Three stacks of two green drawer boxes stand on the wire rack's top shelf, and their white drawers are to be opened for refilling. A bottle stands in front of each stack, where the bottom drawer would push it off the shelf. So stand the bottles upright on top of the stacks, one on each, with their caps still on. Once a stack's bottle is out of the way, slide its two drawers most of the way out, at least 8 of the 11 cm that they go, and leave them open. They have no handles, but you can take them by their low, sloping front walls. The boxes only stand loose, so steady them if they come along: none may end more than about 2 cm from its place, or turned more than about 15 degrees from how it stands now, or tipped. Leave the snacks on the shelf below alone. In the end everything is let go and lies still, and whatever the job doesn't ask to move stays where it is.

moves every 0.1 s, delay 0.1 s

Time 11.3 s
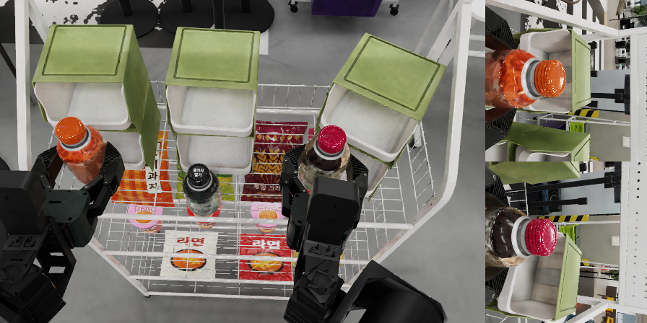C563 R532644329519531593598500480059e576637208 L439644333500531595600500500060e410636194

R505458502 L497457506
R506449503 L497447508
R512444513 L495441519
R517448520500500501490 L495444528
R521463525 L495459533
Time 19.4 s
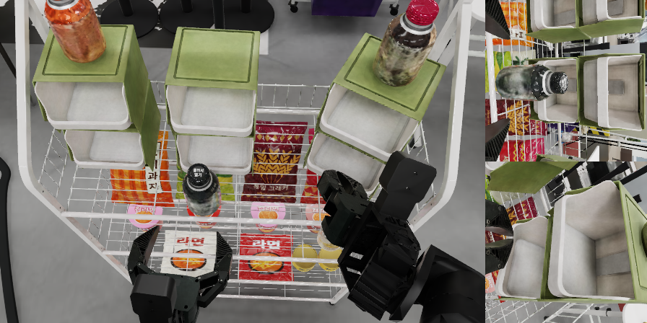C563 R539663327498562578594528479005e582636205 L477671311510531594599500490094e420639182

R501503501500500501500 L504505499e496499504
R500505501 L503505499500501500500e495499504
R501503501 L501503500
hold
hold
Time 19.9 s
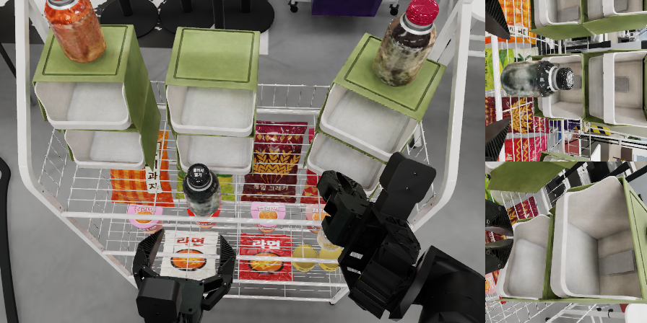C563 R539665327498563578593529479005e582636205 L479674311510531594599500489094e420639183

hold
R505506509 L501503510
R510511517 L502506520
R516516523 L503507527
R518518526 L502508530
R515516521 L501506525
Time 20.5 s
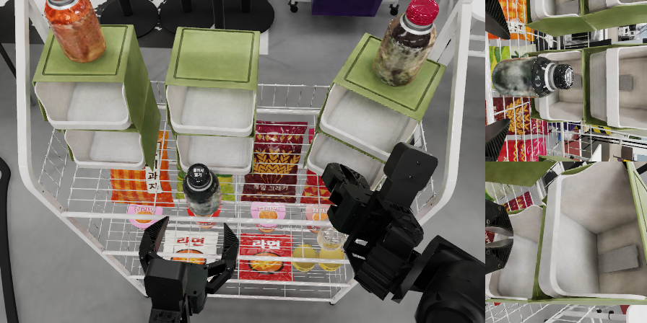C563 R543670334497562578593530480005e582635209 L480677318511531594599500489094e423641189

R512519519 L501507527e504501526
R511524519 L503509531e505500532
R508518512 L501505523
R505513508 L502504515501500500460
R504512510 L503505513500500500460
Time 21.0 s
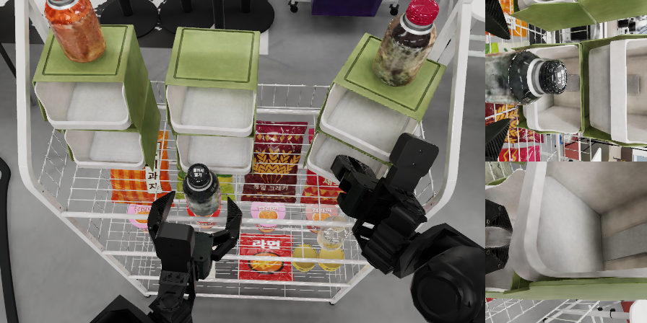C563 R549679342498563578593529479005e582634213 L481681331510531595599500489092e426641201

R497507495 L501502509500500500460e497498513
R488500480 L500499503500500500471e492497509
R481498471 L500500500500500501486
R480498469 L500500500500500500486
R484499474 L500500500500500500486
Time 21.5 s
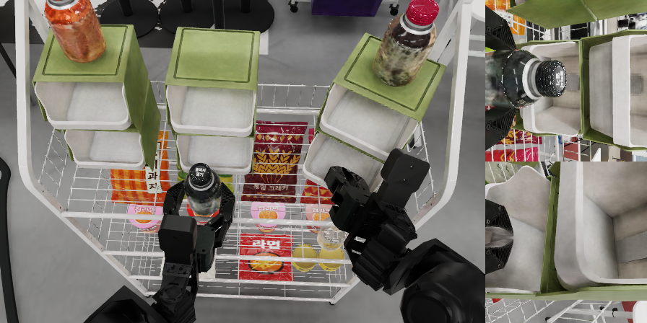C563 R546681337498563578593529479005e581635209 L482681334510531595599500489060e426641205

R484498474 L500496499
R483497471 L500491499e490497504
R484499474 L500489499e490497504
R487499480 L501479500
R489498482 L502472498
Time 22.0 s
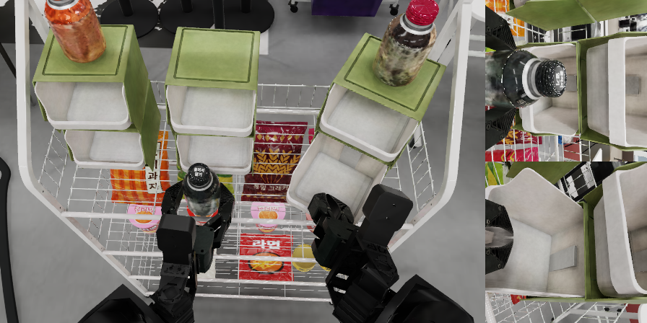C563 R537680323498563578593529479005e580638199 L481679333510532594599500489060e423640205

R493487490 L501462498
R498475499 L501459498
R504457509 L501456499
R507446512 L502456500
R508439516 L502456501
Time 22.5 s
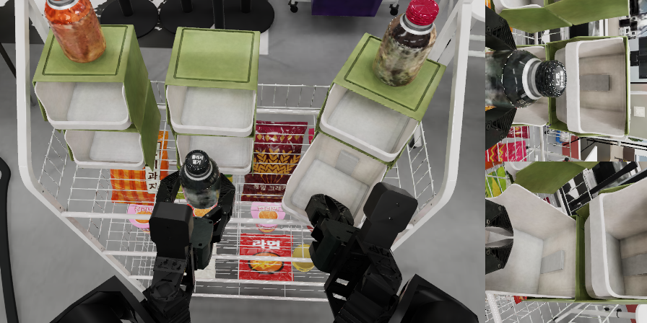C563 R535672319497564577593529479005e581638198 L482665331510533594599500489060e419639206

R508439516 L502457501
R507451513 L500468502
R504466509 L500478502
R503478506 L500486501
R502481506e504494514 L500487501
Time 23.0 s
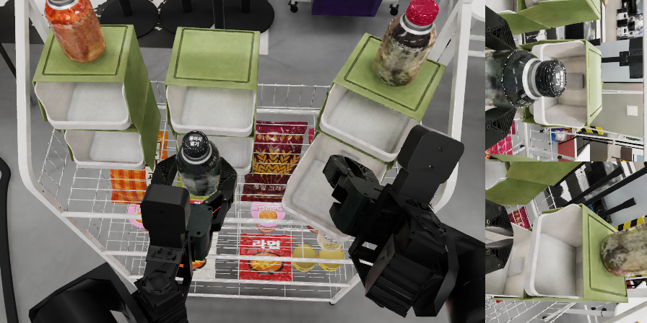C563 R538646325498563578593529479005e582635211 L483649330511532594599500489060e418638209

R502484505e505494512 L500488502
R502489503 L500491502
R502492502 L500492501
R502492502 L499492501
R503491503 L500491501
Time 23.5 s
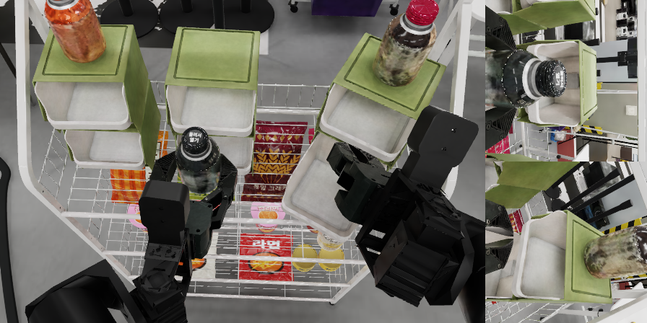C563 R539640327497563578593530479005e583633215 L483647330511532594599500489060e418638209

R502492503 L500491501
R502492503 L500492501
R502494502 L499493502
R501497501 L499494502
L500495501
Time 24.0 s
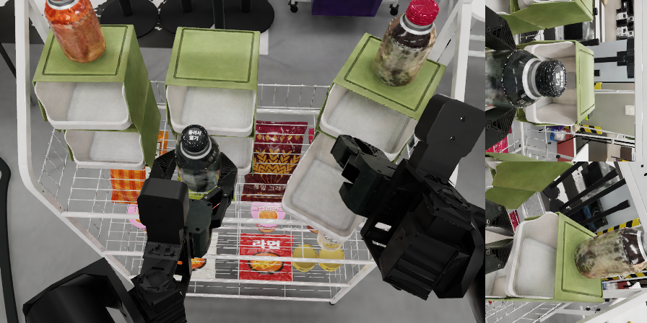C563 R540636328497563578593529479005e583632217 L483645330511532594599500489060e418638210

L500495501
L500495501
L500497501
hold
hold
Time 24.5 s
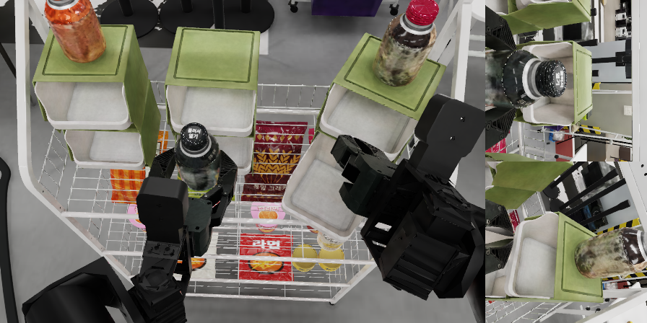C563 R540636328498563578593529479005e583631218 L483644330511531594599500489060e419638210

hold
R506502510 L500490501
R511505520 L501481501
R517509526 L502469503
R518513528 L502464503
R516511523 L501468504
R513515517 L501470508
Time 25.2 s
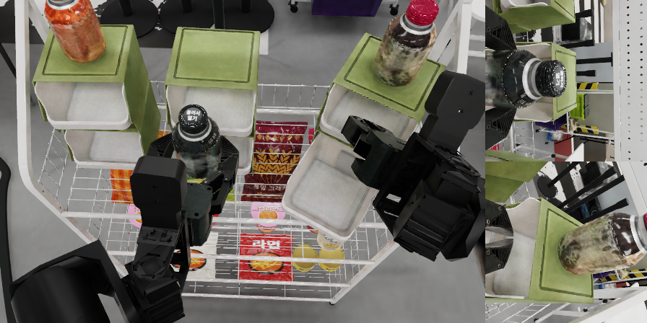C563 R546640339497562578593530480005e585629222 L484633331510531594599500489060e421637216

R510519516 L502469512
R509521513 L502466513
R507515510 L502471519
R506512508 L503477525e504484533
R505510506 L502479526e500482532
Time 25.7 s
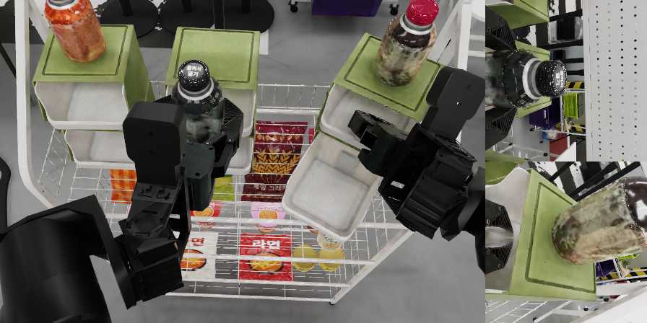C563 R550648346497563578593530479005e586628223 L486618338511531594599499489060e427634227

R498505495 L502485529
R492501485 L503491533
R488500482 L503494531
R486499478 L503497532499500500490e499481523
R483499473 L504502535e498479523
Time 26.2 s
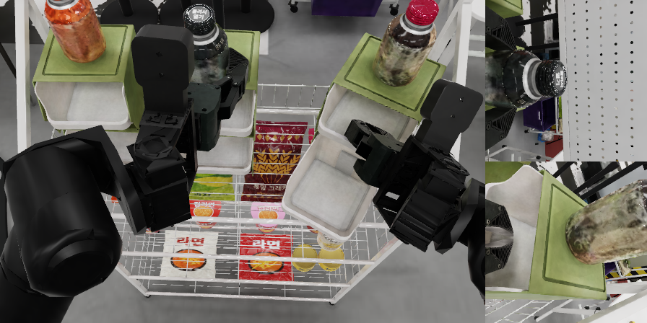C563 R548649341498563578593529479005e585629220 L487612354511531594599499489060e429626240

R483500473 L501503534
R484500475 L501506526
R485500478 L502508519
R487500481 L502509514
R490500484 L501507512e495490508
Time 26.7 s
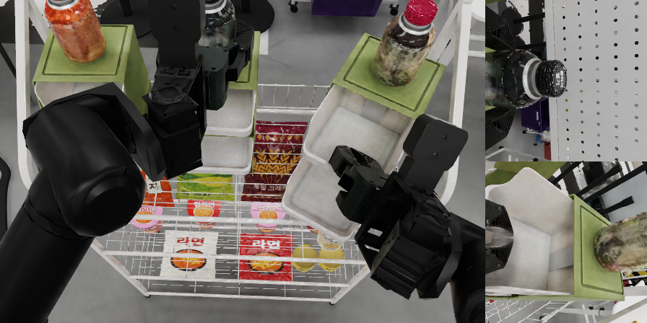C563 R541648329498563578593529479005e584633213 L489614367511532594599499489060e430619248

R492500487 L501505510e494489508
R495500493 L498503506
R496500494 L500505502
R496501493 L500506501
R494501493 L499507500
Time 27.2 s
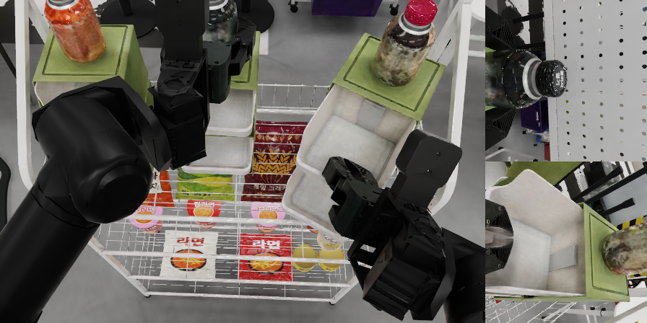C563 R538648325498562578593529479005e583635210 L489615370511532594599499489060e429616250

R495501493 L499507500e494496502
R495501492 L499507501e493495502
R496501493 L498506502
R497501496 L499504501
R498501498 L500502500
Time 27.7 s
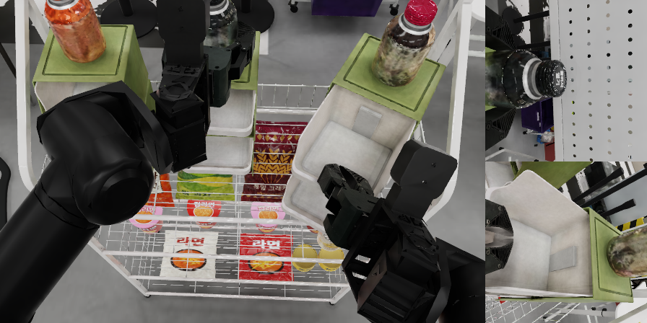C563 R536648322498562578593529479005e582635208 L489618371511532594599499489060e427616250

R498501499
R499501499
hold
hold
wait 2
R500494500501500499500 L499502500499500500525
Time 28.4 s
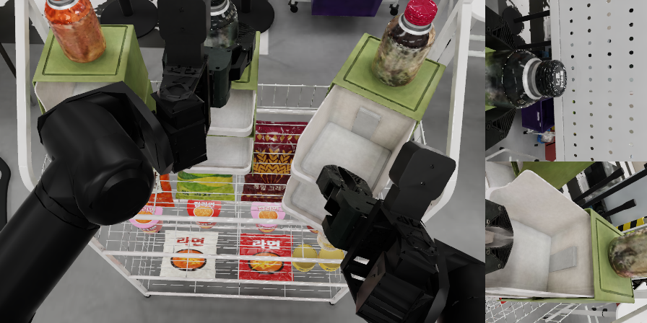C563 R536648321498563578593529479005e582635208 L490618371511532594599499489060e427616250

R500488500503500498500 L499502500499500500525
R498478499506499497500 L499502500499500501520
R498472497508500495500 L500504499499500501509
R491479485506500496500 L499502489
R483490474503499499500 L499501479e487505491
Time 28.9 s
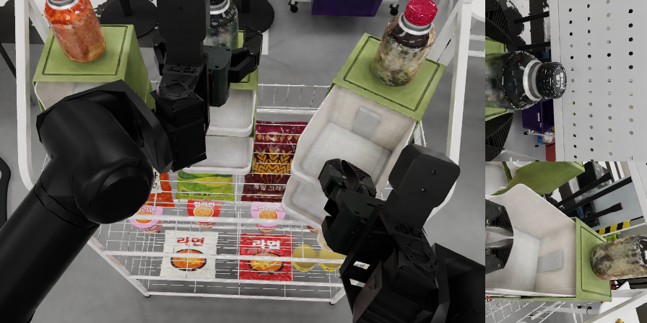C563 R535640320501556583595526481005e582636207 L489618370510532594599500489084e427616250

R487497481 L499500484e488502494
R486500489500498500500 L499499480
R482503489 L497499469
R477505487499498500500 L497500465
R477506493499497500500 L489500469499501500476
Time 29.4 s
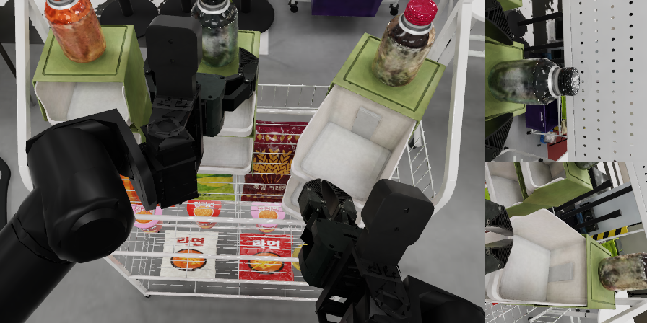C563 R526639311500556583595525484005e579637204 L487618358510532594599500489084e420619245

R477507499499496499500 L481501471498501500476
R476508501499496499500 L475501473498500500481
R486504502 L486501484499500500492
R486505502499498499500 L484502485498500500500
R480507503499497499500 L478504479497500500500
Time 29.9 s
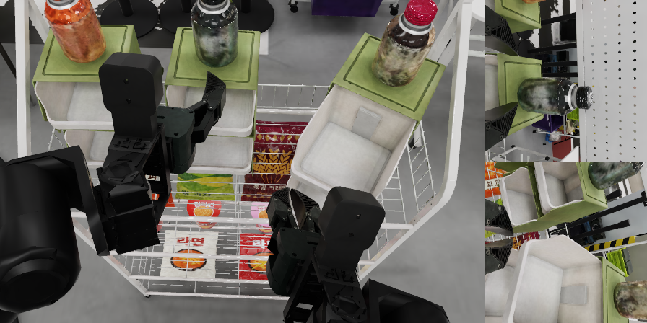C563 R516643310496557582596524488005e574639205 L479618346511535593599499488061e411621237

R476508502498496499500 L471504477497499500500e480502478
R486505502499497499500 L483503486e490503486
R486505504499497499500 L482508489497500500460
R481508505499496499500 L477515485495500500460
R477509505499496499500e496496515 L471518484495500501460
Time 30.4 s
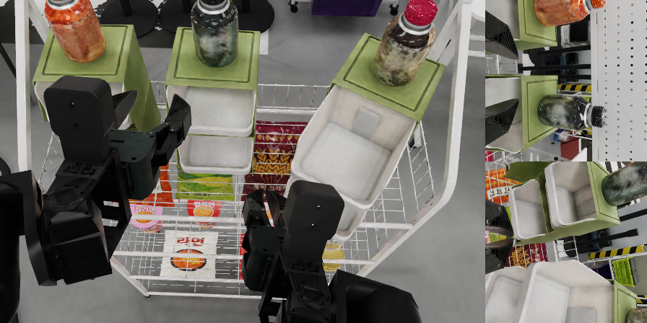C563 R507647312492560580597522493005e570638209 L468621337511540591599498489043e402621229

R487506503e502496513 L483511490497500500473
R489507506499498499500 L484515495496500500485
R484510509498496499500 L482524495494500500494
R480511510498495499500 L475530495493499500500
R489506507 L486519497496500500500
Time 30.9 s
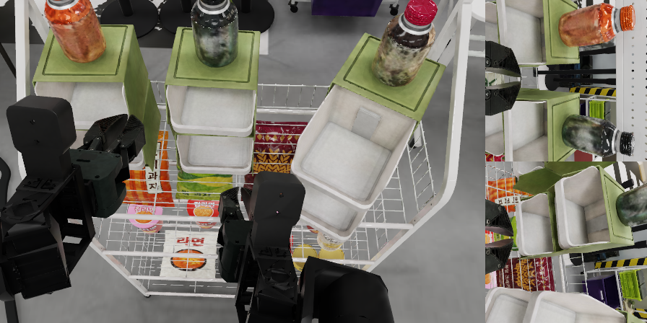C563 R498652315487562578598521499004e568637215 L457631333511548587599497489005e394619222

R491507509499497499500e504493516 L486519499496500500500
R486511514499496499500e504490522 L484527500494500500500
R487513518499496498500 L479533500492499500500
R492508510499497499500 L487521500495500500500
R493507511499497499500 L486521500496500500500
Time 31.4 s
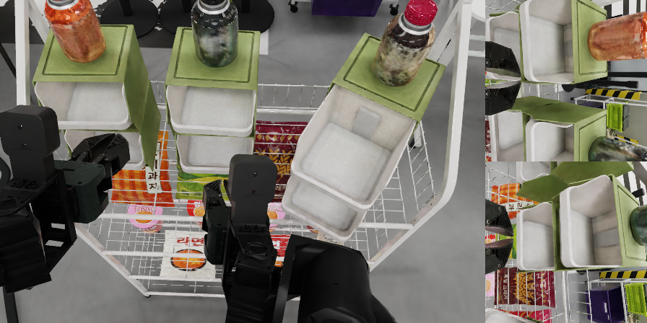C563 R491657320483564575598520505004e568633223 L450643333512556582599496489005e391618218

R491510515498496499500 L483527500494500500500
R491511517498496499500e501487522 L479532500493499500500
R495507511e505488518 L487520500495500500500
R499505510500499499500 L489518499496500501500
R496505509500498499500 L490518499496500500500e502503499
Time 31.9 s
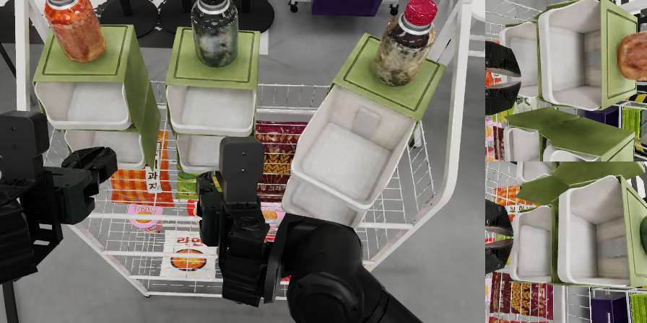C563 R488662326480566572598519510004e568629230 L442654334512563577599494489005e389616217

R496504509 L489519499496500500500e502503499
R496503507500498499500 L491515500497500500500
R497503505e504491512 L493512500
R498501504e506490512 L495509499498500500500
R500501505 L496508499
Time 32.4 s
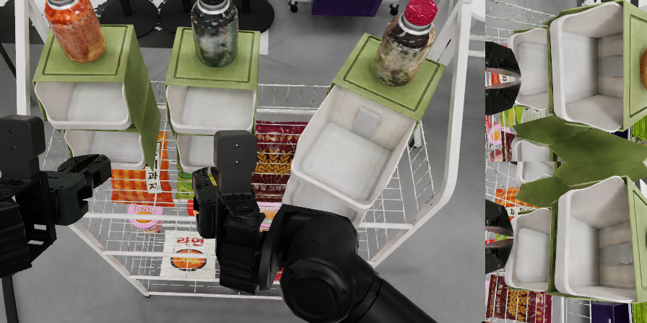C563 R486664329478567571597519513004e568627234 L438661334512566574599494489005e389617216

R500501505499499500500 L496507499498500500500
R499500504 L495508499
R499499505 L496508500498500500500
R498500504 L496507500
R499499503e503494506 L499504500
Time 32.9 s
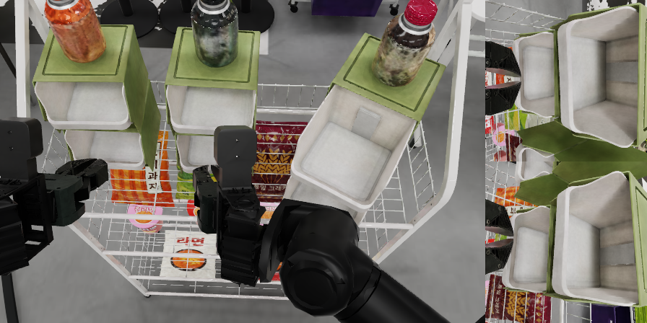C563 R486665331478568570597518513004e568625236 L436665334512568572599493490005e389617216

R499499502e503494506 L500502499
R501499502
hold
R501499501
R501498502
R501498501
hold
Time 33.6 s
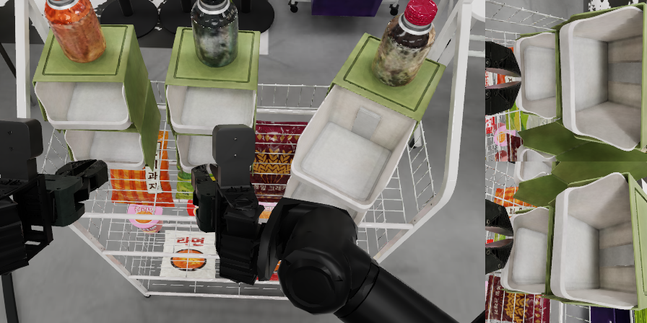C563 R485665331478567571597518513004e569624237 L436665334512569572599493490005e389617217

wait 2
R500506510 L500505510
R501511520 L500511520
R502516527 L501516527
R501519529 L501519530499500500500
R502516524 L501515524
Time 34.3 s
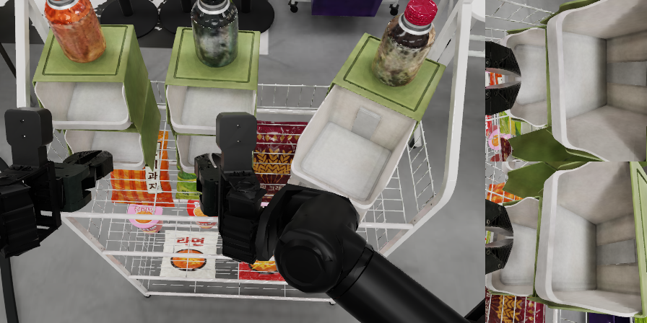C563 R486670340477567571597519514004e566622240 L436670342512569571599494489005e393618222

R502519521e490489512 L501518521
R501525522e487489512 L501524523
R502519514 L501518514
R502513509 L500512509
R499512510 L500512511
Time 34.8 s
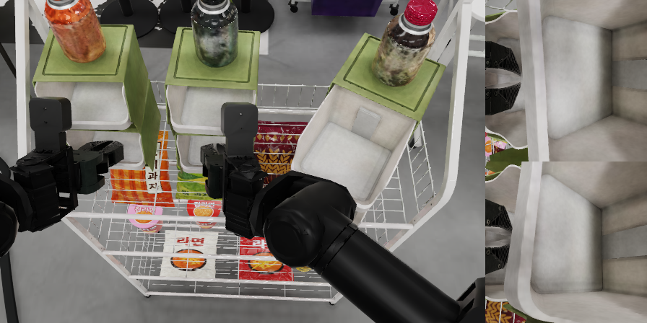C563 R487679349478567570597518513004e561618245 L437679351512569571599494489005e400619230

R500508494 L502509497
R500502476 L501502483
R496499465 L499499474
R495498463e521511487 L500499471
R495498469e517507490 L500500476
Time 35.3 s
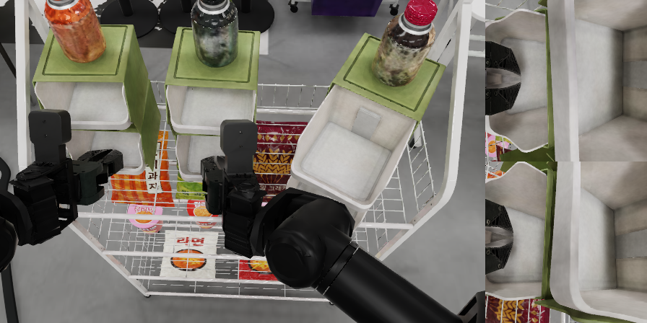C563 R487681343479567571598518512004e563621242 L436681348512569571599494490005e398620226

R496498469 L500500475
R496498465 L500499471
R496500468 L500500475e493503479
R496500474 L500500473e493502477
R498499478 L500500468
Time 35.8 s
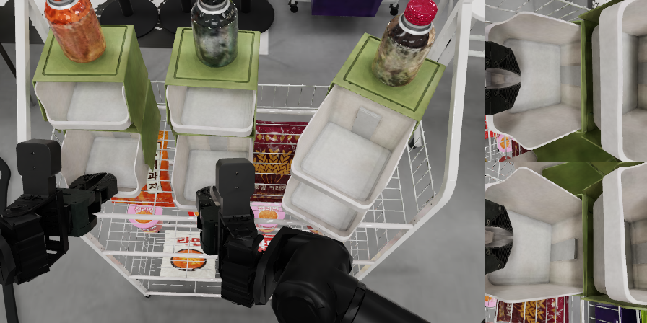C563 R486680326478567571597518513004e571625235 L436680333512569571599494489005e392620214

R498493487 L500501472
R498486496 L500501480
R500473504 L500490491
R500465507 L501480498
R499459511 L500463508
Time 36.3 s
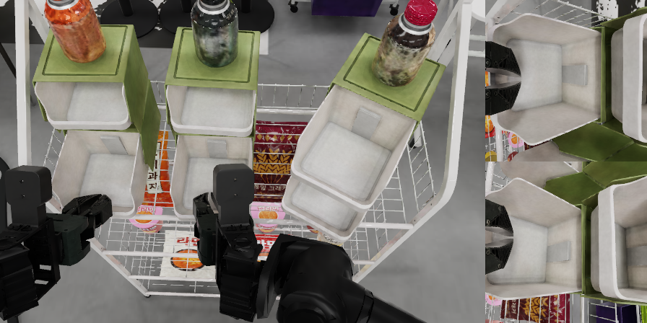C563 R485673322478568570597518513004e573625235 L435678323512570571599493489005e388618207

R499457512 L500452512
R499455513 L500444518502499501500
R498455512 L500444518e505497525
R498456512501501500500 L502444519501499500500e507496528
R499456513 L501443520501498499500
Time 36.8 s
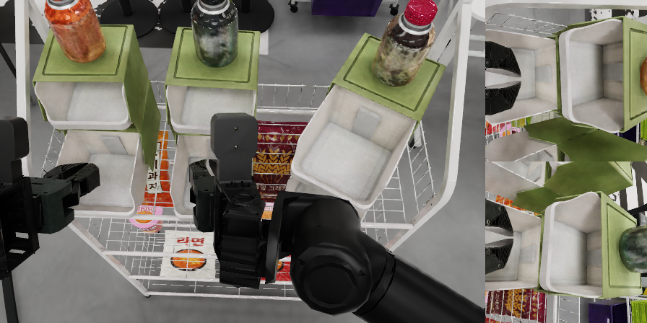C563 R486651328479568570598518512004e573618242 L436654329511570570599494490005e388615216

R498467517 L500458527
R500477524 L500474533
R500487520 L501486526
R501495523 L500498527
R500504526 L500509531
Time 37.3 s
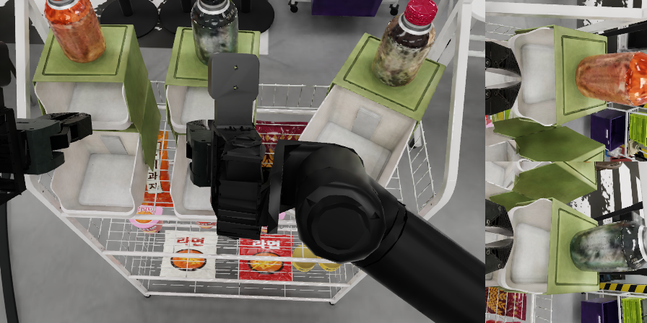C563 R486639338479567571598518512004e570611249 L436639342510569571599494492005e392611231

R502505522 L502511523
R501511519e497488508 L501515520
R500517522e496488508 L501523522
R504521522 L501522517
R503521518 L501516511
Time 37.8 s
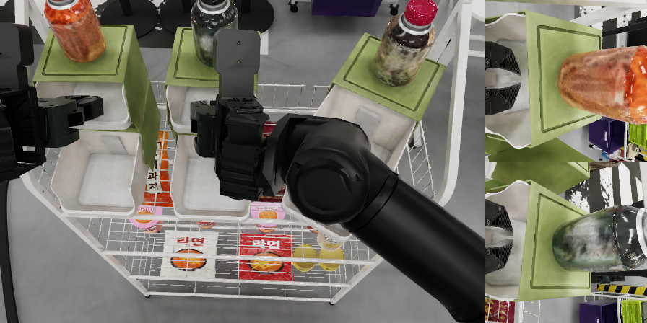C563 R487644349478567571598518512004e568606253 L436647354510569571599494492005e397610237

R500516511 L500507497
R500511508 L502502483
R498504492 L501499472
R499500476 L501498466
R497499480 L500500478e495509482
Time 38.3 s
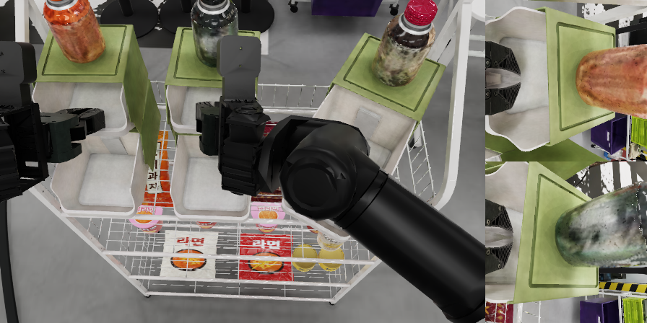C563 R488650351480567571598518511004e567606253 L437649348510569571599494492005e395612233

R496498478e510504496 L501500480e497508484
R498498470e514507493 L501499474
R496500469 L501500476
R495500468 L500500477
R496499465 L500500473
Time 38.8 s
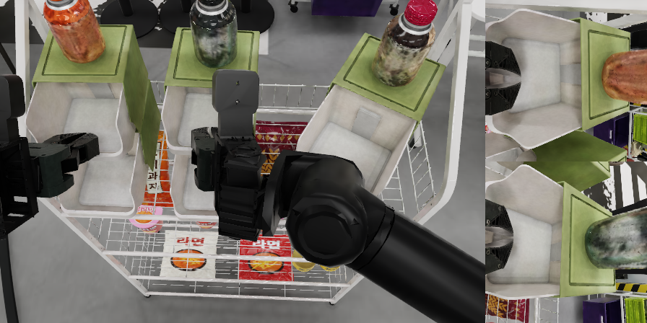C563 R487648338480567571598518511004e572610249 L436649336510569571599494492005e391615223

R496500469 L500500477
R496500475 L501500482
R497500478 L501500484
R497491486503500500500 L500491491503499500500
R498482495506500500500 L500482498507499500500
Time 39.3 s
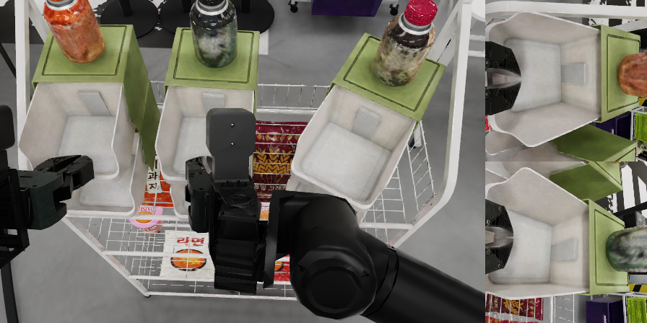C563 R485647325479567572598518512004e576615244 L436647326510569572599494492005e387616214

R499477489511500500500 L500477491512500500500
R499477480514500499500 L501477479514500500500
R495491467512498500540 L501491468511500500540
R495501464510499500540 L501502464509500500540
R496508464507499499540 L501507465508500500540
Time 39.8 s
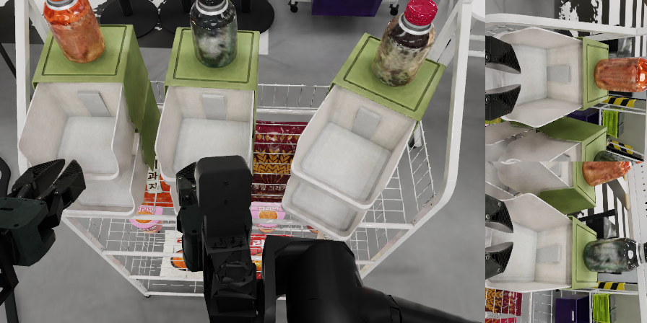C563 R485638316481550584598513514022e579619240 L436638318510552585600495492023e384616197

R496504478504499500540 L502506477504500500540
R499502484503500500540e500512485 L501505481502500500540
R499501483504500500539e500514482 L500501483505500500539
R497504480503499501526 L501504482504500499526
R498502485503499500513 L501505485502500499514
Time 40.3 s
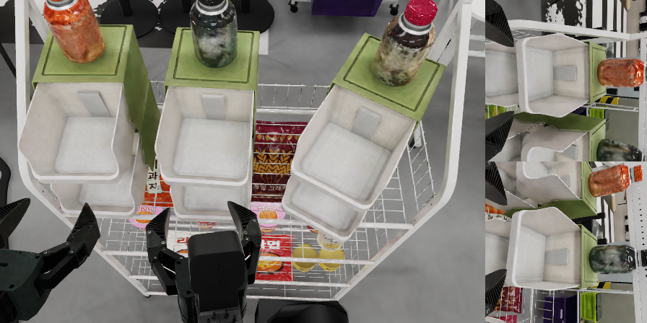C563 R484640305481542589598511516084e579625231 L436640307510543590600497491085e385615178

R499503488503500500505 L500503488502500500505
R499502491e498510487 L500502491
R499503491501500500500e498510485 L500502492501500500500
R498500492502500500500 L500500493502499500500
R498501492 L500502492502499499500
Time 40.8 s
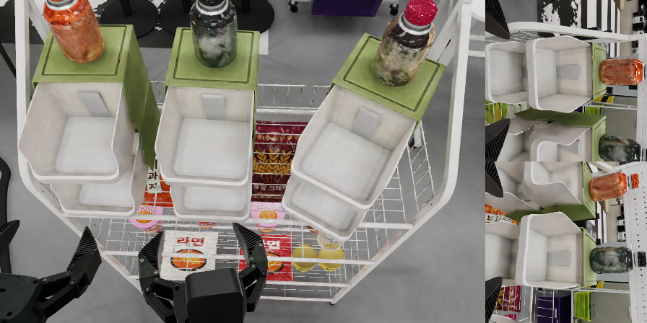C563 R484641300481538591598510516093e579629226 L436640302510539591600497490095e387613170

R498501491502499500500 L501502492
R498500494e498508487 L500503494501500500500
R499502497e497507488
L500502499
hold
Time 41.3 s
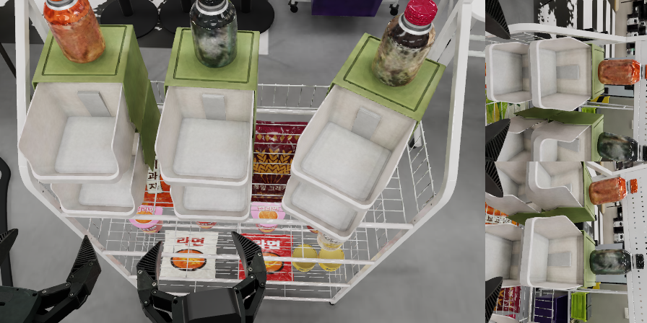C563 R483641298481536591598509517093e579631222 L436641299510537592600497491095e388612165

hold
hold
hold
hold
hold
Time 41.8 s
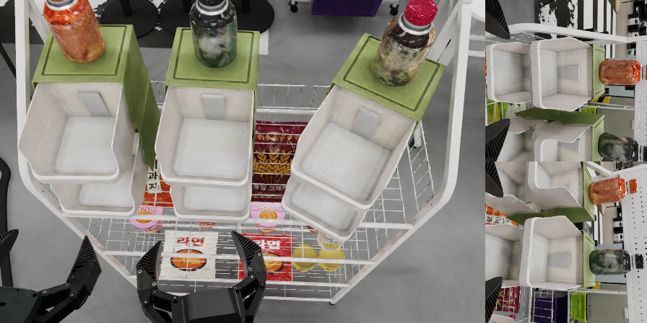C563 R483641298481536591598509517093e579631222 L436641299510537592600497491095e388612165

hold
hold
hold
hold
hold
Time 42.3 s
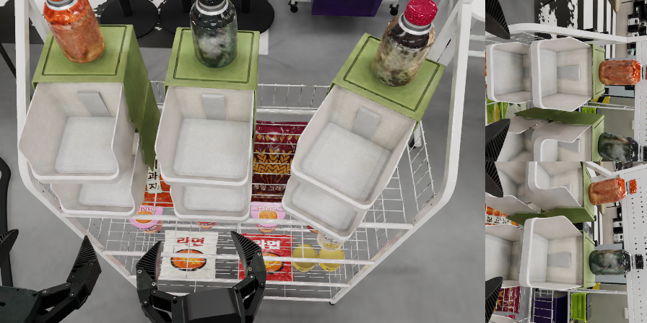C563 R483641298481536591598509517093e579631222 L436641299510537592600497491095e388613165

hold
hold
hold
hold
hold
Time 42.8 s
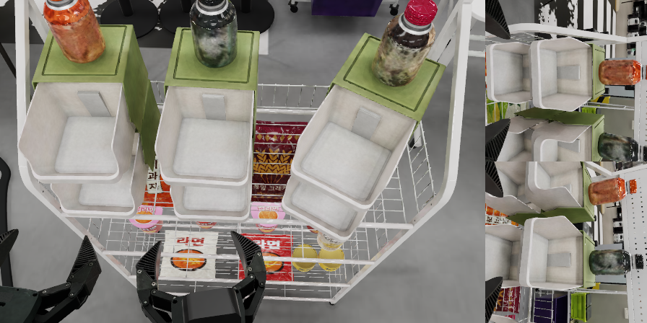C563 R483641298481536591598509517093e579631222 L436641299510537592600497491095e388613165

done
